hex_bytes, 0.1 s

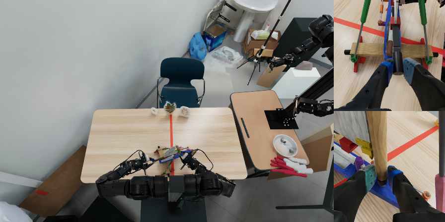R 104 1242 361, -65 34 68, 67 -17 73, 13. L -81 1207 294, 83 47 30, 36 -3 -93, 13. Camera 1329, 1 87 50, 100 -1 0

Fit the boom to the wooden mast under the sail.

800800800800800800FFF806800809800800800FFF
